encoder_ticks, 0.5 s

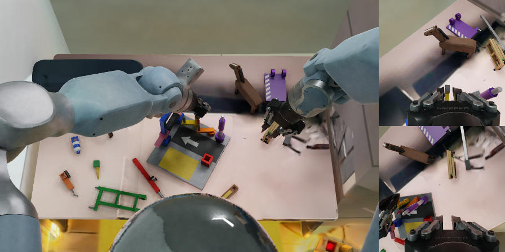R joints 68 69 -147 100 -149 -20 11, 458 -227 185, 9 25 -96, -70 -67 -24, 17. L joints -28 -83 97 -65 -105 24 -2, 591 -104 94, 28 -41 -87, -81 -58 1, 17. Camera 5 8 1215, 43 -5 -90, -11 -99 0
2821,2831,372,3185,349,1816,2176,17,1728,1104,3157,1307,858,2318,2031,17

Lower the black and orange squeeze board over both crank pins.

2821,2831,372,3185,349,1816,2176,18,1691,1141,3151,1241,849,2327,2012,20
